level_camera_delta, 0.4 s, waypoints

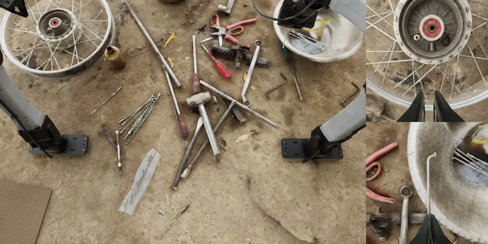R 341 605 525, 10 91 39, 97 0 -25, 1. L -524 563 543, -3 99 12, 90 8 -42, 13. Camera 767, -1 96 29, 100 1 0

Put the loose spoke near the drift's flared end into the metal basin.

R633511531495523501499 L500500500500500500501
